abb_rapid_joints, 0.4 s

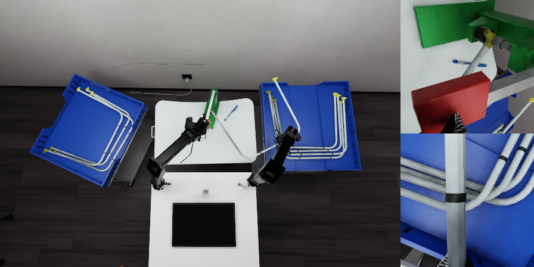R joints -36 92 60 -45 5 28, 247 -507 139, 10 -21 -97, -91 -42 0, 13. L joints -45 99 90 -41 -8 -112, 354 -15 253, 45 -33 -83, 81 -25 54, 0. Camera 6 3 1712, 20 1 -98, -3 -100 -2
T_ROB_R: MoveAbsJ [-35.9,91.7,59.7,-44.9,4.8,27.9], vmax, fine, tool0;
T_ROB_R: g_MoveTo 12.9;
T_ROB_L: MoveAbsJ [-44.9,99.4,89.7,-41.3,-7.5,-111.8], vmax, fine, tool0;
T_ROB_L: g_MoveTo 0.0;

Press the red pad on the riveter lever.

T_ROB_R: MoveAbsJ [-36.0,91.6,59.2,-44.1,4.8,27.9], vmax, fine, tool0;
T_ROB_R: g_MoveTo 0.0;
T_ROB_L: MoveAbsJ [-44.5,99.1,83.3,-35.0,-6.7,-111.6], vmax, fine, tool0;
